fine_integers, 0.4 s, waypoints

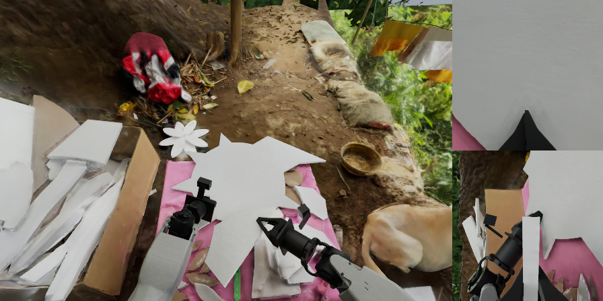R 426 -46 131, 66 68 -32, -12 -33 -94, 9. L 556 124 28, 73 -27 -63, -36 -93 -1, 0. Base. Camera 159 61 767, 65 -1 -76, -1 -100 0
42566,-4577,13075,-18517,5989,-6121,924,55628,12423,2799,26635,-4963,12695,0,0,0,0

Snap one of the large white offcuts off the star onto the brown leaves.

40202,-575,12462,-18749,6082,-6348,0,54703,12709,1260,26901,-4929,12220,68,-10,-1,-4
